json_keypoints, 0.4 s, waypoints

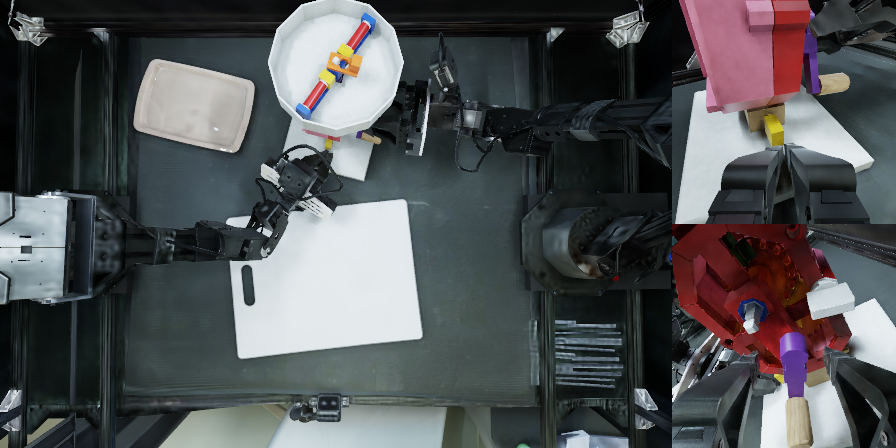R 225 -62 105, 16 98 -14, 83 -21 -52, 50. L 167 4 27, 76 -54 -35, -58 -82 1, 0. Camera 15 -8 701, 3 -1 -100, 0 -100 1
{"right": {"points": [206.0, -179.2, 122.3, 196.3, -54.6, 123.4, 254.1, -69.4, 86.8]}, "left": {"points": [75.1, 69.5, 68.8, 161.1, -3.9, 27.3, 172.6, 12.5, 27.0]}}

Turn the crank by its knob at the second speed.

{"right": {"points": [198.2, -188.1, 116.7, 188.8, -63.5, 113.0, 249.4, -79.7, 81.1]}, "left": {"points": [77.4, 72.3, 57.7, 163.3, 0.9, 12.7, 174.7, 17.4, 12.7]}}
